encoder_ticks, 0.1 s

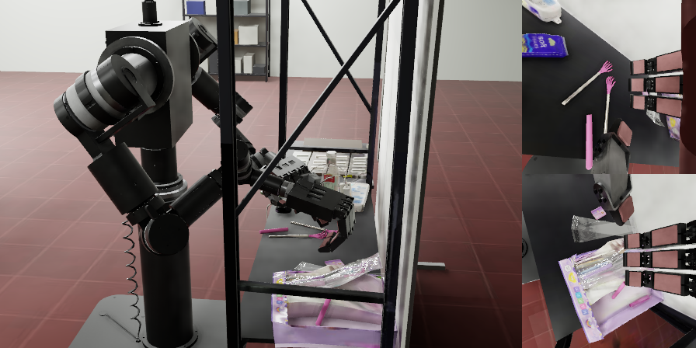R joints 126 -83 -125 -95 -33 69 56, 556 -249 197, 66 63 -41, 40 -76 -52, 32, tips -22 93 158, -36 125 154, -39 144 129, -36 164 103. L joints 50 66 166 74 166 -28 -12, 429 122 111, -34 -75 -57, -92 39 3, 46, tips -21 -99 157, -27 -146 161, -35 -165 135, -34 -183 108. Camera 518 -1775 925, -10 93 -34, 99 10 0
3478,1099,621,963,1675,2837,2681,32,-22,93,158,-36,125,154,-39,144,129,-36,164,103,2611,2798,3932,2885,3932,1731,1907,46,-21,-99,157,-27,-146,161,-35,-165,135,-34,-183,108

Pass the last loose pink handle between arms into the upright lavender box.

3494,1079,607,948,1712,2825,2648,32,-22,93,158,-36,124,153,-39,144,128,-36,164,103,2611,2798,3932,2885,3932,1731,1907,45,-22,-99,156,-27,-146,161,-35,-165,135,-34,-184,108
